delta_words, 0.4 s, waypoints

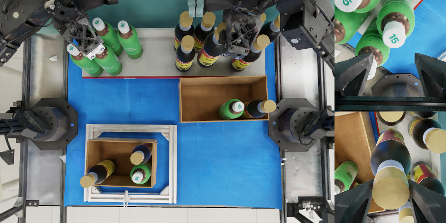R 122 494 213, -19 98 4, 16 -1 99, 35. L -227 568 225, 0 100 1, 65 0 -76, 46. Camera 870, -2 100 6, 100 2 0

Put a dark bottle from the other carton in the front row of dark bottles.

R left 4 down 51 away 13 tipnear 1 cw 4 tipright 1 close 35 L right 0 cw 1 open 1
